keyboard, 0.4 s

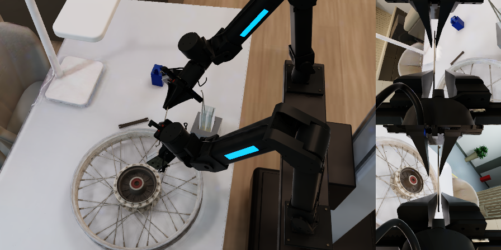R -59 914 633, -59 40 -70, -64 -76 11, 2. L -70 925 571, -44 49 75, 65 75 -11, 16. Camera 1218, 0 85 53, 100 0 0

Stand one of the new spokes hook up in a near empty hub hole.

R> f1 x2 L> a2 r1 x16
